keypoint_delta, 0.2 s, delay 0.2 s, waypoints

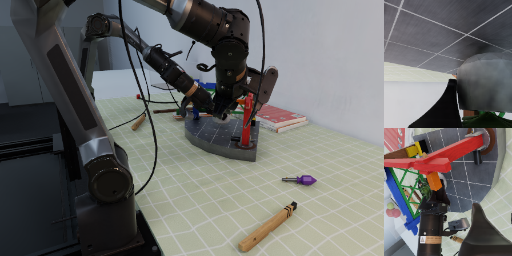R 91 155 593, 11 69 72, -42 69 -59, 29. L 94 254 842, 72 67 17, -25 2 97, 62. Camera 337, 0 34 94, 100 0 0

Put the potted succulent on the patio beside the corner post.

R501500499502497503498503498 L501514500508501461488503540
